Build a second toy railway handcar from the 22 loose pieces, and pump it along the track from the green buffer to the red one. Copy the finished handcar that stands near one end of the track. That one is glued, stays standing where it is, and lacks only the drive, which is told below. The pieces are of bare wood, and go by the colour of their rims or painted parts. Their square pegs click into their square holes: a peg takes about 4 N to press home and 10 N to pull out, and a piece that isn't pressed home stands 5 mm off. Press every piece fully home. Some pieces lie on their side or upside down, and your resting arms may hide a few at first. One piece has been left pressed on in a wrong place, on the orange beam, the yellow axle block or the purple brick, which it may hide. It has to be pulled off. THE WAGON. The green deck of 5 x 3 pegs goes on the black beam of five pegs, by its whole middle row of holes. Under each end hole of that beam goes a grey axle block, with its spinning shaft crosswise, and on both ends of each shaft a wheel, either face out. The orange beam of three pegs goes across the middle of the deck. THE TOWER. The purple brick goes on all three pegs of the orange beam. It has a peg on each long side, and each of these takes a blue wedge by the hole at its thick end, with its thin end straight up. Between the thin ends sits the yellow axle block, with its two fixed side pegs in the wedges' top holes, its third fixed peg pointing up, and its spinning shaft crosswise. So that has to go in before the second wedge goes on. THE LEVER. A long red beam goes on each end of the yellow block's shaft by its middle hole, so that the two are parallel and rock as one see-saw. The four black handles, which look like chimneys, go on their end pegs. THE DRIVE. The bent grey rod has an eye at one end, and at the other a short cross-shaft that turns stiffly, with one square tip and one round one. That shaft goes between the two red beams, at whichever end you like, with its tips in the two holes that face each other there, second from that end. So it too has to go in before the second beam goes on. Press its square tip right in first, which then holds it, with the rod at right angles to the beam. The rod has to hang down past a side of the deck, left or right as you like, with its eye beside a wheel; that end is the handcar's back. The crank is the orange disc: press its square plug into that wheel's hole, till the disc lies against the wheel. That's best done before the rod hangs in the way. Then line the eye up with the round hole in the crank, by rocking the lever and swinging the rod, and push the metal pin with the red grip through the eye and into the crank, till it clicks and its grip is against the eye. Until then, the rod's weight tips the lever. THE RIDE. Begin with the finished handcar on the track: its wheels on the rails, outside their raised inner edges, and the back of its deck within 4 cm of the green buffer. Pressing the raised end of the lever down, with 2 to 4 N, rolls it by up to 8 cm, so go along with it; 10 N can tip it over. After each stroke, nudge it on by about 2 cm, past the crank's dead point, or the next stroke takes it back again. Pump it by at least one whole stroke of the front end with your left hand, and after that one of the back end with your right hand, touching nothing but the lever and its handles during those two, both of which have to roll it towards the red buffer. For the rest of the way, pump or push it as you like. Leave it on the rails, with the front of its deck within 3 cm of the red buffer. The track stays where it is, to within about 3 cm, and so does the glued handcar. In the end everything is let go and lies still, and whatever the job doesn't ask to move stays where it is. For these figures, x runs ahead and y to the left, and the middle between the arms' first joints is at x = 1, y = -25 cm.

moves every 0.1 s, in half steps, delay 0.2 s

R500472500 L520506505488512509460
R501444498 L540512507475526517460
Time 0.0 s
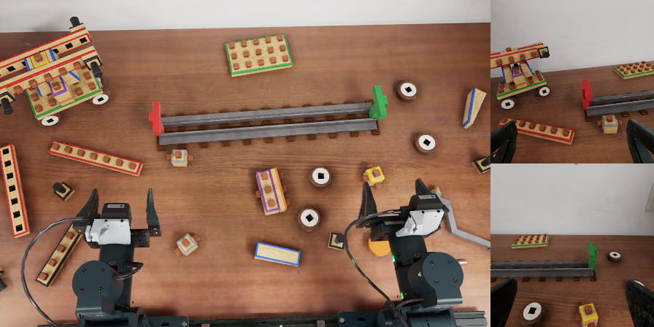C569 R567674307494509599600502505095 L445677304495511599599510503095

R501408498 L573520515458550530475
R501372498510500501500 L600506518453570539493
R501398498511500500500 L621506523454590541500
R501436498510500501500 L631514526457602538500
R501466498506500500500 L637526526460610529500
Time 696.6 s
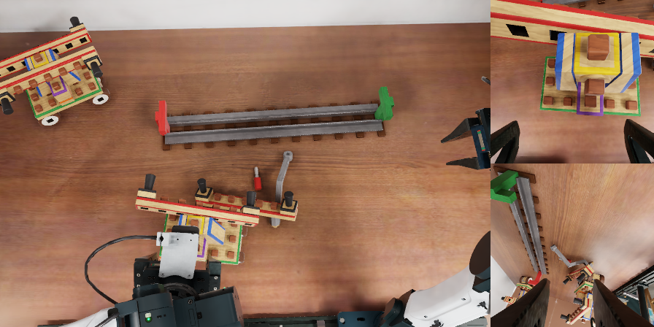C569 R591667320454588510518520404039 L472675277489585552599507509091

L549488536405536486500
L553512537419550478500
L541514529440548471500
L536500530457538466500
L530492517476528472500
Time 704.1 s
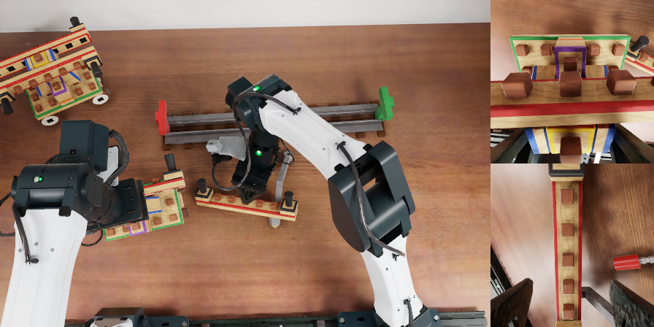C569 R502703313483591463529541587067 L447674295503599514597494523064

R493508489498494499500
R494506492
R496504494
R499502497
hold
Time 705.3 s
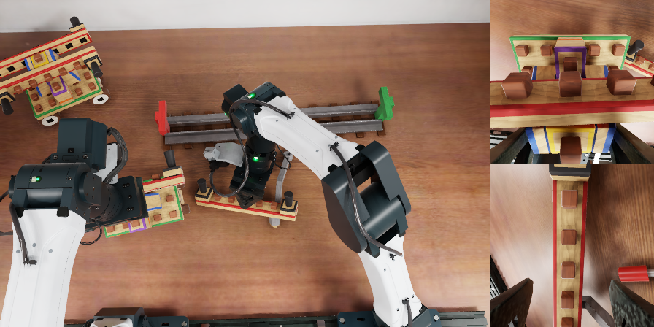C569 R501707310485591461526541587067 L448673295503599515597493523064

R498516487
R498510489
R497508490
R496508492
R498508493
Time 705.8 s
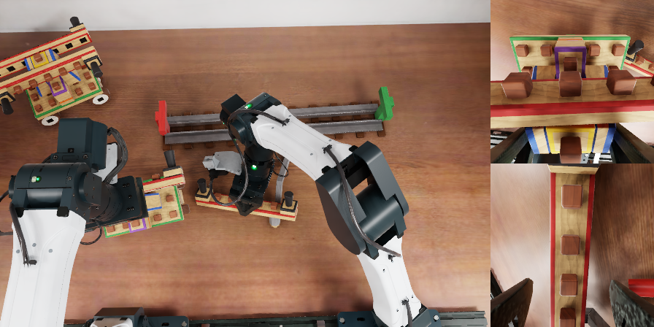C569 R501711308485591461525541588067 L448673295503599515597493523064

R498506493
R498506493
R498504495
R498500495
R499498497
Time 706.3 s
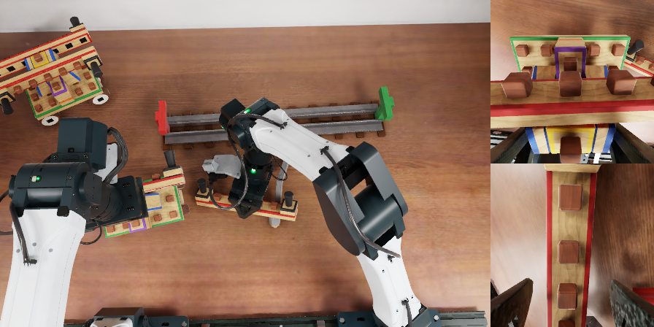C569 R500714307485591462525541588067 L448674295503599515597493523064

hold
hold
hold
hold
R498496499
R498496499
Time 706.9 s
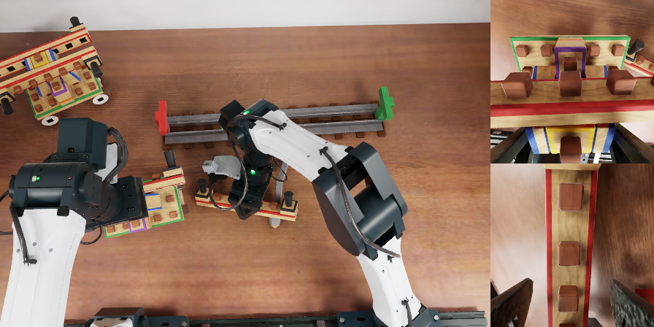C569 R501714307486591461526541587067 L448674295503599515597493523064

R498496499
R498496499
R498494499
R497494501
R497494501
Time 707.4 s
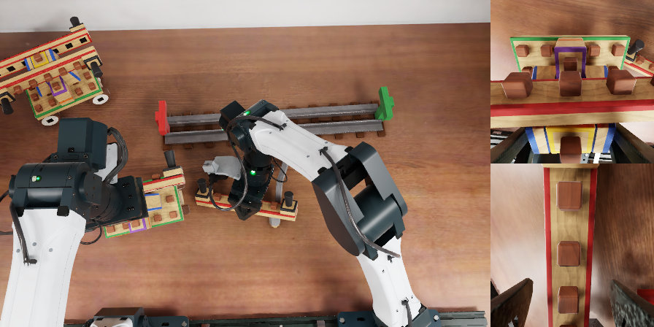C569 R500714307485591461527541587067 L448674295503599515597493523064

R499496502
R499496502
R499496502
R499496502
R499496502
R499496502
R499496502
R499496502
R499496502
R499496502
R499496502
R499496502502500501460
R499496502502500501460
R499496502502500501460
R499498502502500501469
